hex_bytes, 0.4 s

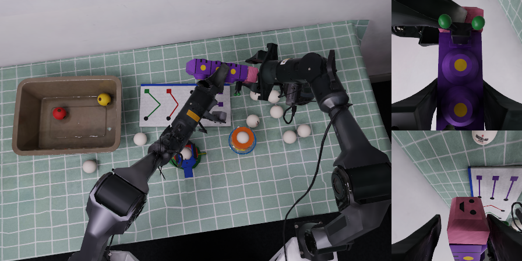R 143 835 352, -53 79 30, -16 26 -95, 55. L 64 823 354, 55 -8 83, -27 92 27, 49. Camera 1002, 0 97 23, 100 0 0

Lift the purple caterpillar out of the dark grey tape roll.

7EB80A5967FF7FB7EA71C7F88117F67FD7FA7E99E5
